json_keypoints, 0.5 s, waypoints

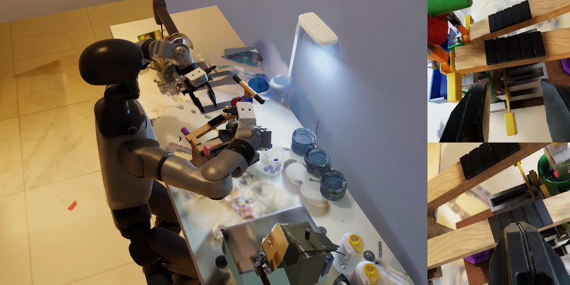R 266 -40 169, -13 74 -66, 96 -6 -26, 0. L 239 65 192, 24 -69 -68, -97 -12 -23, 32. Camera -43 -771 1028, 22 63 -75, 94 -33 0
{"right": {"points": [281.7, -128.9, 247.8, 256.1, -39.3, 171.5, 275.4, -40.5, 166.4]}, "left": {"points": [209.5, 147.9, 273.6, 213.6, 62.3, 185.6, 263.9, 68.3, 197.4]}}

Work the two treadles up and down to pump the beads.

{"right": {"points": [293.1, -168.4, 269.6, 238.4, -78.3, 199.7, 315.2, -82.5, 179.4]}, "left": {"points": [204.7, 188.7, 281.9, 196.8, 101.0, 191.1, 273.8, 110.1, 210.9]}}
